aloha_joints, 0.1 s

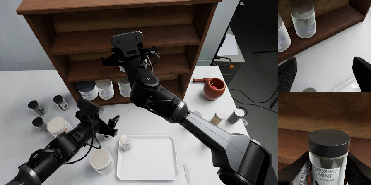R joints 56 106 -107 -68 39 68, 454 23 432, 97 22 -14, 22 -98 1, 43. L joints -30 70 -45 25 15 -29, 314 107 223, 71 -46 -53, -53 -85 3, 74. Camera 9 -3 778, 58 -2 -81, -6 -100 -2
[-0.529, 1.230, -0.778, 0.438, 0.269, -0.504, 0.74, 0.971, 1.855, -1.875, -1.190, 0.674, 1.183, 0.43]

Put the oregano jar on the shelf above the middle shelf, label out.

[-0.580, 1.342, -0.795, 0.539, 0.129, -0.555, 0.74, 0.974, 1.870, -1.935, -1.251, 0.691, 1.222, 0.00]
